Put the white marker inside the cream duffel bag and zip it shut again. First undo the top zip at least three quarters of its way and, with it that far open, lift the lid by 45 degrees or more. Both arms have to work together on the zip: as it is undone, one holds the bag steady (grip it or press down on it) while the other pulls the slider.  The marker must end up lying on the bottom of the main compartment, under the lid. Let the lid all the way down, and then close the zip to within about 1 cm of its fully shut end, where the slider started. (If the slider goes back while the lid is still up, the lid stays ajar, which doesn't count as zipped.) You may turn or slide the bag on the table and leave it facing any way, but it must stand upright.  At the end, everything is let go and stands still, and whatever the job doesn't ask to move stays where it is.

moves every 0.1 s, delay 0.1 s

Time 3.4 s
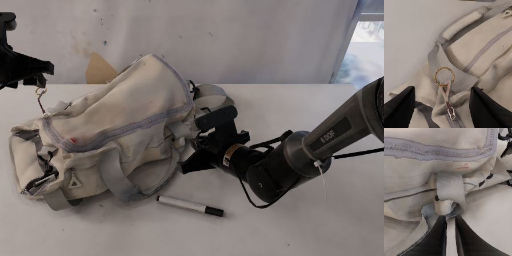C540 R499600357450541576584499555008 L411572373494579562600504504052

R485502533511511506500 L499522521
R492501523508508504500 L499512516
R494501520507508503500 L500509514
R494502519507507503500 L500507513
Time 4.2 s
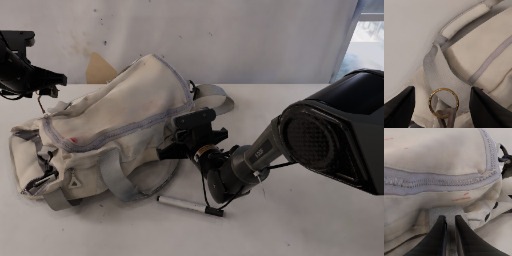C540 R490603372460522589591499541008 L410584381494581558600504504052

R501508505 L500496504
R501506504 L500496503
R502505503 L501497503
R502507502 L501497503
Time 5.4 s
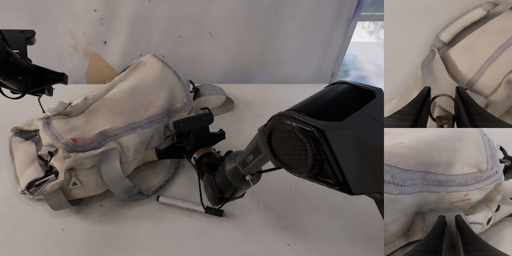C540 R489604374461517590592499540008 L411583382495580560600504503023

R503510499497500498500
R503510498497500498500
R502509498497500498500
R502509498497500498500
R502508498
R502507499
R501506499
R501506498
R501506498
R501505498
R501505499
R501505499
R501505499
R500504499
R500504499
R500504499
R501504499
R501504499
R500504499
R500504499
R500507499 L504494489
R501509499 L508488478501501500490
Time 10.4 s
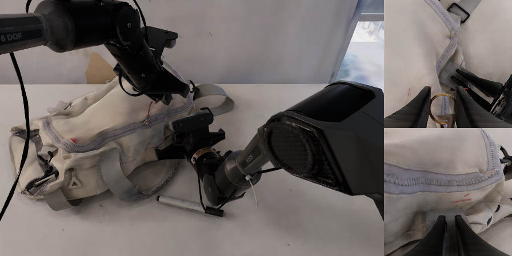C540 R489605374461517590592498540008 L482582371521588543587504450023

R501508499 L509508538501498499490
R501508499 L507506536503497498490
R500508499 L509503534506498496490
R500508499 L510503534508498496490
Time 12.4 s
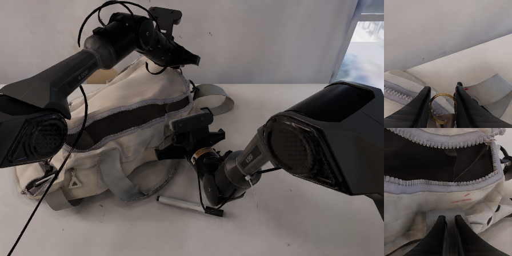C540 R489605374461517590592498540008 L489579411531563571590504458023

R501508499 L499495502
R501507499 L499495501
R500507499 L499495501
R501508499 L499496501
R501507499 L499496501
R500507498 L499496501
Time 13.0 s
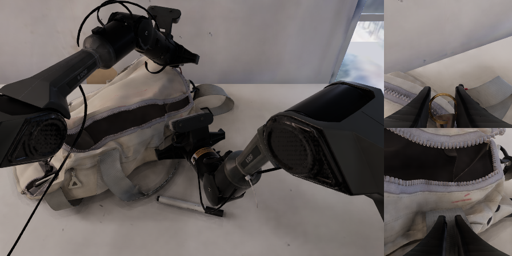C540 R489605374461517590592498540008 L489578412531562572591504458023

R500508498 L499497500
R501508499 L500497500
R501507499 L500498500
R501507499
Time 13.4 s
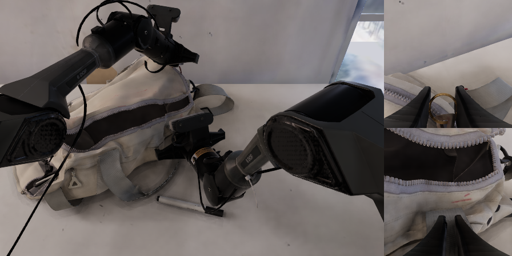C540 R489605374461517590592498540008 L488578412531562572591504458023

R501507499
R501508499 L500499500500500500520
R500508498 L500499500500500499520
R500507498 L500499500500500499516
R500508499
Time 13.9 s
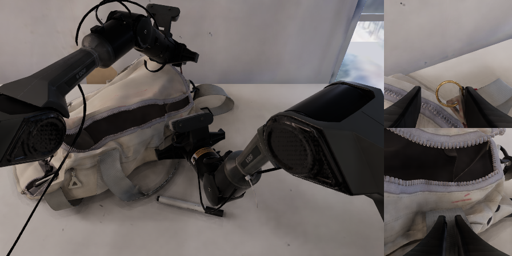C540 R489605374461517590592498540008 L488577412531561573591504458041

R501508499 L501505499
R501507499 L502507498
R501507499 L502506499
R501508499 L498491492498500501500
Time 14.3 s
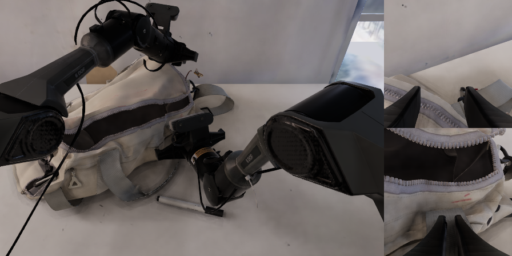C540 R489605374461517590592498540008 L488577412531561573591504458041

R500508498 L494476485497499501500
R500507498 L485467469497499501495
R501507499 L479463456497499502495
R501507499 L473472443499499501485
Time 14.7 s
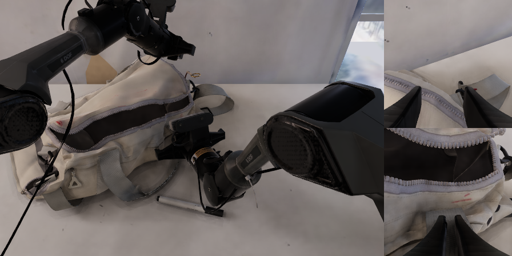C540 R489605374461517590592498540008 L485570406530564571591504458039

R501507499 L470481436501499500488
R501508499 L469489432502500499482
R501507499 L468492432503500499487
R500507499 L468492432503500499486
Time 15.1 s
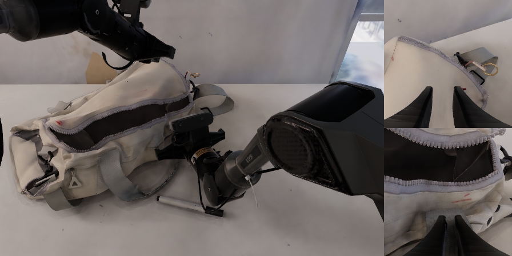C540 R489605374461517590592498540008 L475563384530564570591504458017

R500508498 L467492432503500499492
R500508499 L465495433505498498493
R501507499 L463498434507497497500
R501507499 L460501436508495497500
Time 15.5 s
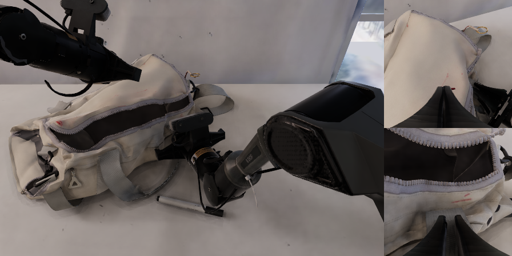C540 R489605374461517590592498540008 L463560360530561573591504459000

R501507499 L458503437508495497500
R500508498 L457504438508495497500
R500507499 L457506439508495497500
R501507499 L465517450508495497500
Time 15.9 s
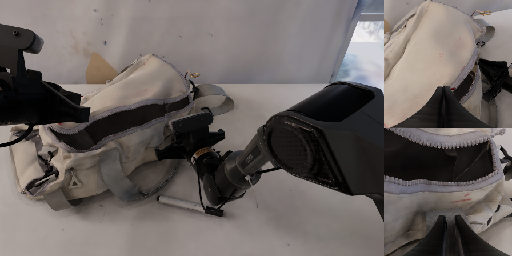C540 R489605374461517590592498540008 L449561338528553580593504465000

R501507499 L472529461509496497500
R501507499 L483537477508498497500
R501508499 L491539488508499498500
R501507499 L496530496506500498500
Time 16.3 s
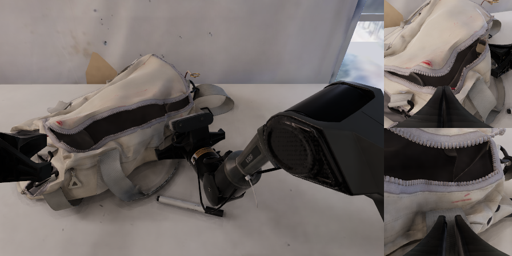C540 R489605374461517590592498540008 L439570325527544585595504468000

R500507498 L497521499505499499500
R500508498 L499513500
R500508499 L500508500
R501507499 L501505500
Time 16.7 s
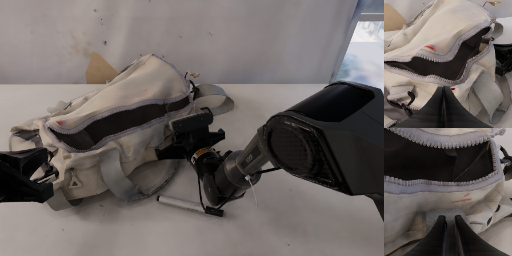C540 R489605374461517590592498540008 L438575324527538589595504470000

R501507499 L502506500
R501508499 L502506499
R501508499 L502506499
R500507498 L501505499
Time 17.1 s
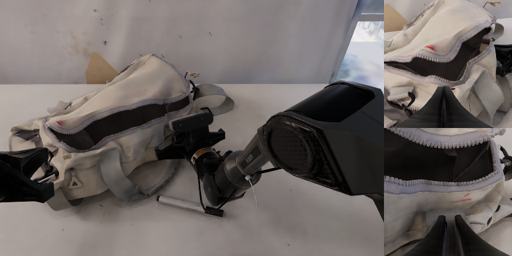C540 R489605374461517590592498540008 L438576325526538589595504470000

R500507498 L500503500
R501507499
R501507499
R501508499
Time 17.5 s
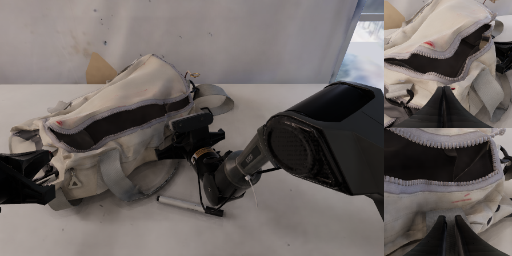C540 R489605374461517590592498540008 L438577324526539588595504470000

R500508498
R500507498
R501507499 L504502514
R501508499 L508505528
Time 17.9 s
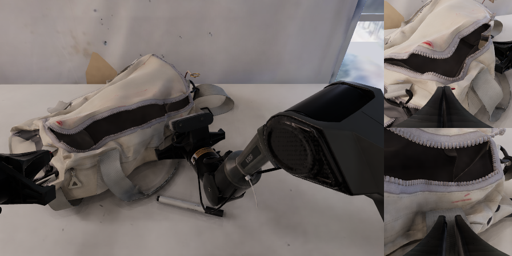C540 R489605374461517590592498540008 L439577325527540588595504469000

R501508499 L511502539
R500507498 L513498544503500499500
R500508498 L508493542503499499500
R501508499 L502490540502497499500
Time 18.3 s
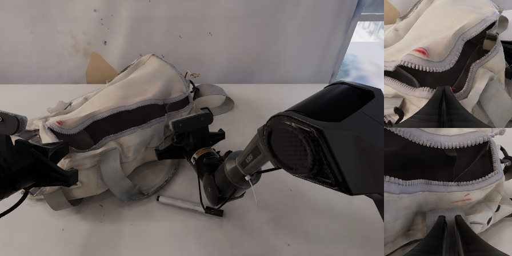C540 R489605374461517590592498540008 L442581336526542587595504469000

R501507499 L487483532500493500500
R501507499 L476478525498491501500
R501507499 L470475520496490501500
R501508499 L469471518495490501500
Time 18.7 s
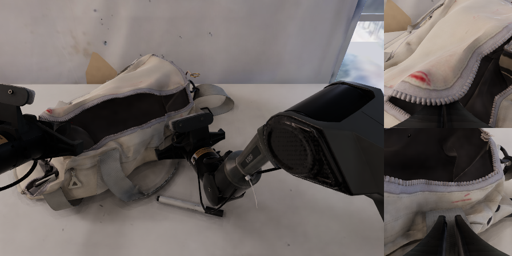C540 R489605374461517590592498540008 L438577346520543588597504476000

R500508498 L470469519495490501500
R500507498 L470469519495490501500
R501507499 L469471521496490501500
R501508499 L468473522496490500500
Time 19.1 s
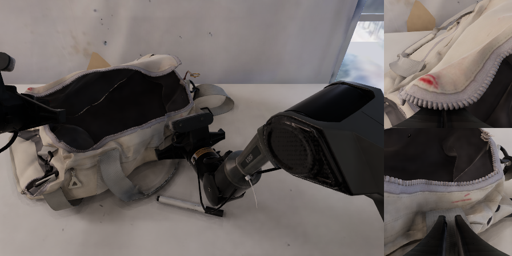C540 R489605374461517590592498540008 L429571352510549587599504486000

R501508499 L468478525496490500500
R500507498 L468484527495491500500
R500507498 L478489518496494500500
R501508499 L481492517497495500500
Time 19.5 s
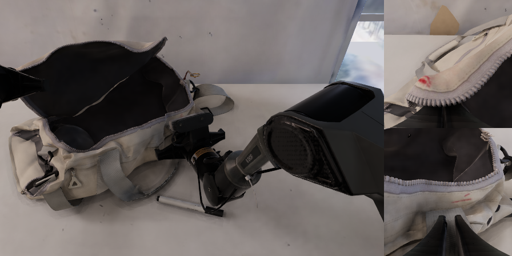C540 R489605374461517590592498540008 L418564361499554584600504499000

R501508499 L482494517497496500500
R501508499 L481495518498496500500
R501507499 L487495512499497500500
R500507499 L490496510499497500500
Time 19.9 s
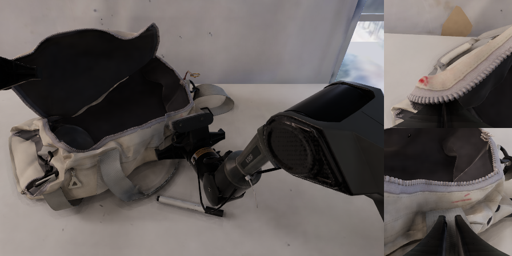C540 R489605374461517590592498540008 L412563366495556582600504503000

R500508499 L491497509
R501508499 L490497510499498500500
R501507499 L490497508
R500507498 L492497507499498500500
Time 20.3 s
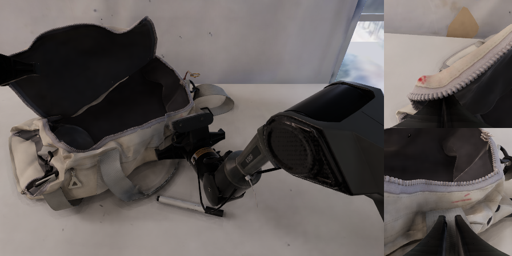C540 R489605374461517590592498540008 L409564369493557582600504506000

R500507498 L493497507
R501508499 L493497507499498499500
R501507499 L493497507
R501507499 L495496504
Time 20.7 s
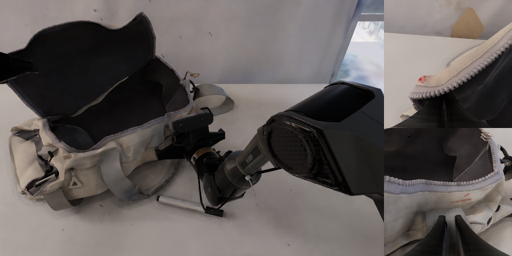C540 R489605374461517590592498540008 L406564371491558581600504508000

R500507499 L498496502
R500508498 L499496501
R501507498 L500496501
R501507499 L500496501
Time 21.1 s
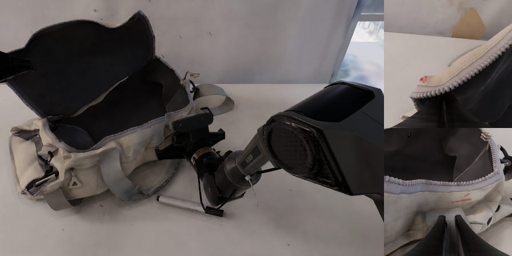C540 R489605374461517590592498540008 L406564372491558581600504508000

R501508499 L500496500
R501508499 L500496500
R500507498 L500497500
R500507498 L500498500
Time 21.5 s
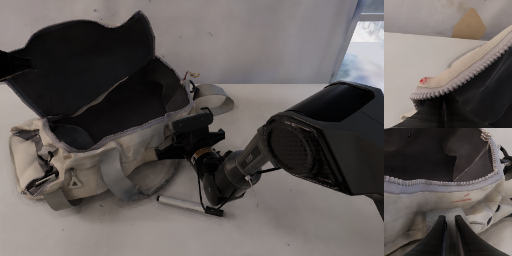C540 R489605374461517590592498540008 L406564372491559581600504508000

R501507499
R501508499
R501508499
R500507498
R501498498 L507493489497502502500
R501490497 L514486478494505504500
R512484496497501499500 L531489464488512506500
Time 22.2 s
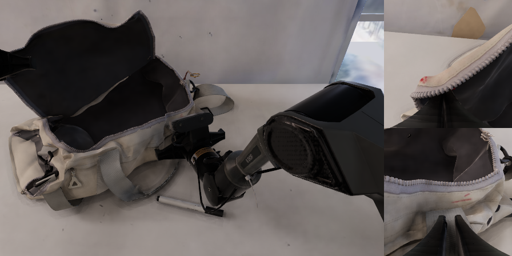C540 R489605374461517590592498540008 L406563372491559580600504508000

R523478497497502499500 L546496456483517508500
R547477499496505499500 L561509458481524510500
R567476503495508499500 L568519462480527511500
R579474506496509500500 L571520466483532513514
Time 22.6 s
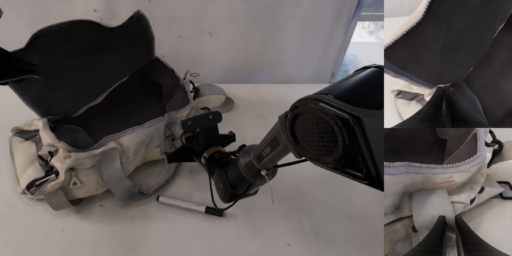C540 R495606371463529588592498539008 L418561359499570571599510491000

R578462509499508502500 L572517467486534514507
R565452512504506503500 L570512466489536515508
R554451512506505503500 L567510465491537515500
R537454512508503503500 L561508464494538515510
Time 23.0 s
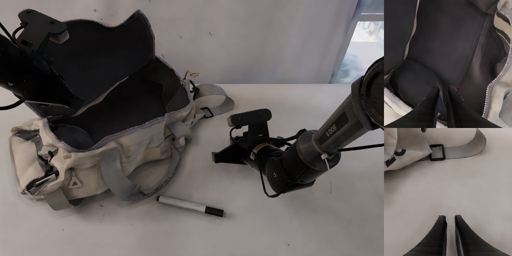C540 R523610368475548584596498529008 L442566348512582556587519454008

R525457512509502503500 L557508465496539515507
R511458513511501503500 L549508471499539516510
R502458514513500504500 L543508476501539516507
R497458515514499504500 L541520480500539514510
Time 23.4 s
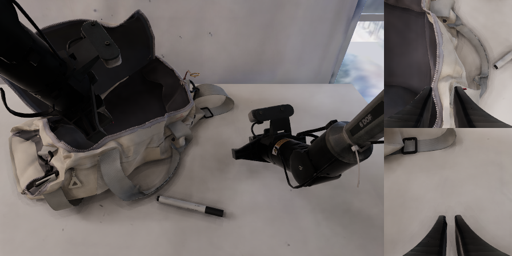C540 R535609368479553582597499525008 L463567336522587544550529418022

R496458515514499504500 L542532482497539513508
R496458515514499504500 L544549482492538510511
R496458515514499504500 L545560482489537508507
R497463514513500504500 L539560484488531505508
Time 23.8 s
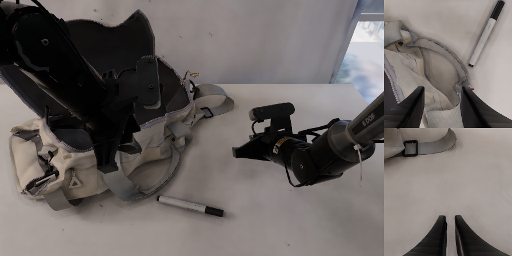C540 R535608368479552583597498526008 L475576331525591533512531406034

R497473511510500503500 L533555487490525502505
R498483508507500502500 L523540491493517500505
R499491505504500501500 L516529494496512500500
R499496503 L510516497498506500500
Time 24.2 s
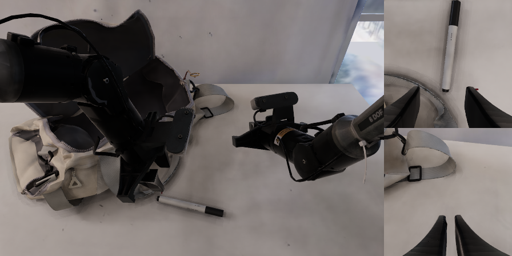C540 R534600371477543587597499526008 L485595326528595511480517404043

L507509498499503500500
L504504499
L503503499
L503503498
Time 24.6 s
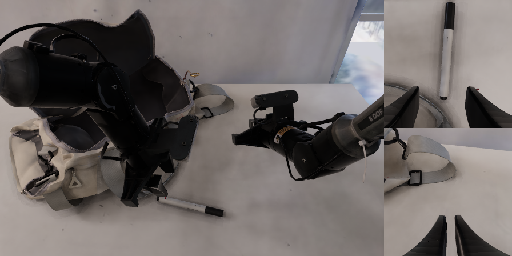C540 R534599371477542588597499526008 L487597326528595509477516404044

L503503498
L502503498
L501502499
hold
hold
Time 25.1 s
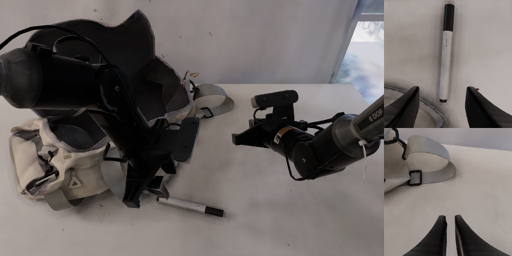C540 R534599371477542588597499526008 L487598326529595509476516404044

hold
L505511500498501502500
L510522501496502504500
L513529502494503506494
L512529502494502507494
L507520501495501505500
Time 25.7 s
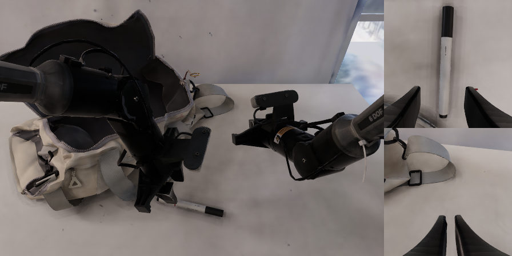C540 R534599371477542588597499526008 L491605327526597505474512404040

L504517499496501505500
L503515499496501504500
L503514499496501504500
L501511498497501503500
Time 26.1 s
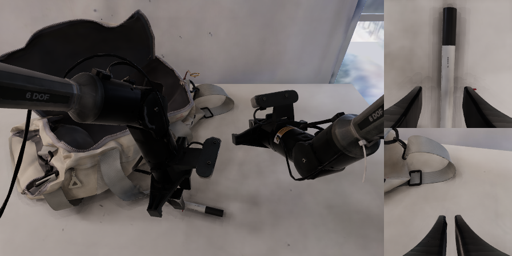C540 R534599371477542588597499526008 L494611327522598501472507404039

L500509498498501503500
L499508498
L499508499
L499508500
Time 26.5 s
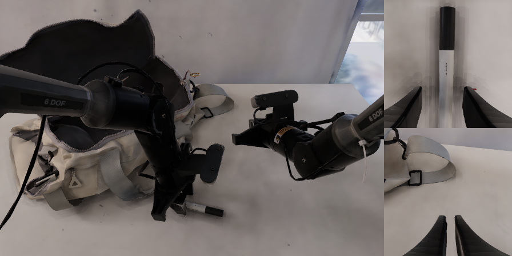C540 R534599371477542588597499526008 L495615327520598499471505404039

L500508500
L500506500
L500503501
L500502501
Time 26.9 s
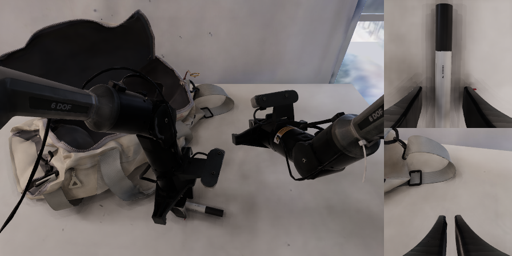C540 R534599371477542588597499526008 L495617326519598498471503404039

L499502501500499500462
L499502501500499500462
L499502500500500501477
L498502500500500501489
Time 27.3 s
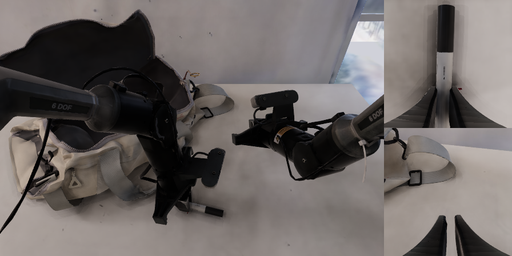C540 R534599371477542588597499526008 L495617326520598498471504404012

L498502500500500501489
L498502500500500501489
L499502500
L499502500
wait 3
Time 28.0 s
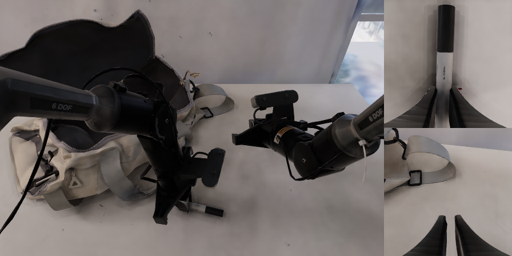C540 R534599371477542588597499526008 L495617326520598498471504404012

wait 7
L499489500500492497490
L498478501501485495490
L497458502502473491490
L499438505504465487490
L501426509506460485490
